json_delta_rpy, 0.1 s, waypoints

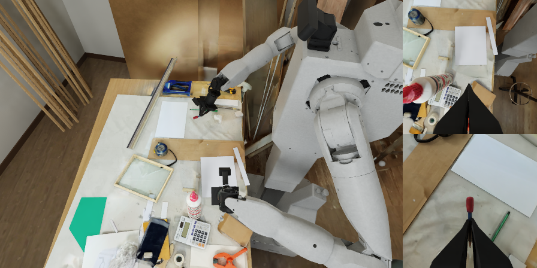R 495 -172 60, 38 35 -86, 66 -75 -2, 6. L 297 332 209, 12 -47 -88, -97 -24 -1, 0. Camera 293 750 1195, 12 -57 -82, -98 -22 0

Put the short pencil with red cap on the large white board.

{"right": {"position": {"x": 58.1, "y": 22.0, "z": 2.4}, "rotation": {"roll": -0.3, "pitch": -0.1, "yaw": 12.4}, "grip": 0.00}, "left": {"position": {"x": 0.0, "y": 0.2, "z": -0.3}, "rotation": {"roll": -0.2, "pitch": 0.5, "yaw": -0.4}}}
